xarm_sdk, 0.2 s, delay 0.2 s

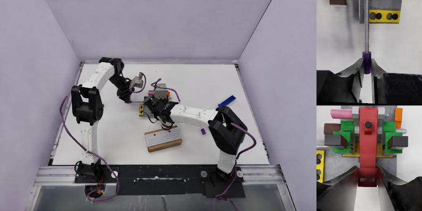R 343 -1 84, 79 1 -62, 1 -100 1, 30. L 386 171 81, -22 -51 -83, -97 -1 26, 15. Camera -109 13 853, 51 -1 -86, -1 -100 1
right.set_servo_cartesian([343.4, -0.7, 84.3, 179.3, -51.9, 1.3])
right.set_gripper_position(281)
left.set_servo_cartesian([385.6, 171.4, 80.6, 162.6, -29.4, -80.7])
left.set_gripper_position(136)

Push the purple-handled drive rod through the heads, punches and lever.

right.set_servo_cartesian([343.4, -0.7, 84.1, 179.3, -51.8, 1.4])
right.set_gripper_position(0)
left.set_servo_cartesian([386.5, 156.3, 79.4, 162.8, -29.6, -81.0])
left.set_gripper_position(0)
